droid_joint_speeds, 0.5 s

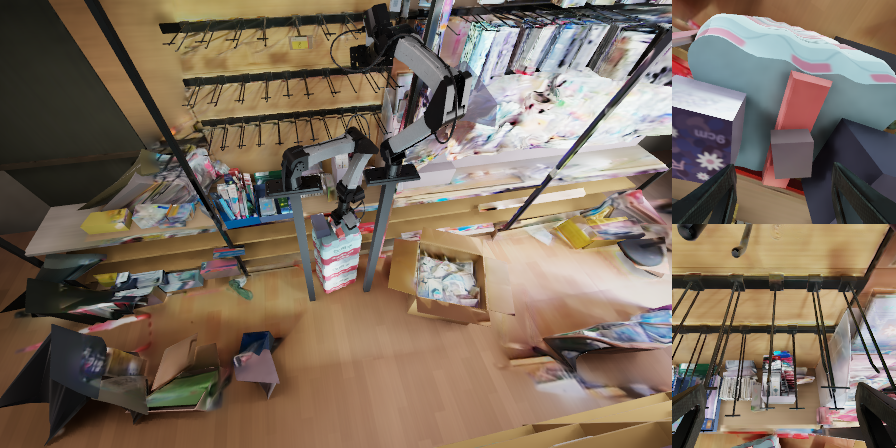R joints 24 53 66 -49 20 13, 274 -132 807, 83 -1 -55, 0 -100 2, 98. L joints -68 184 69 24 -6 82, 105 -20 113, 10 5 -99, -50 87 -1, 62. Camera -742 163 1234, 59 -11 -80, -18 -98 0

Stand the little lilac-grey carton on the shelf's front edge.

[0.00, 0.00, 0.00, 0.00, 0.00, 0.00, 0.00, 0.01, 0.07, 0.08, -0.02, 0.00, 0.02, 0.36]
